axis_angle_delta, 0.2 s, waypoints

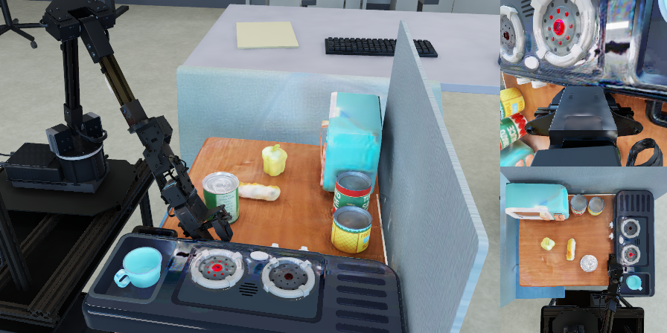R 318 -171 30, 53 -11 -84, -84 4 -54, 28. Camera 462 -796 598, -11 83 -55, 99 13 -1

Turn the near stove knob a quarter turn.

position: 0.0 0.1 -0.1; rotation: 0.11 -0.97 -0.20 4.5; gripper: 2.1
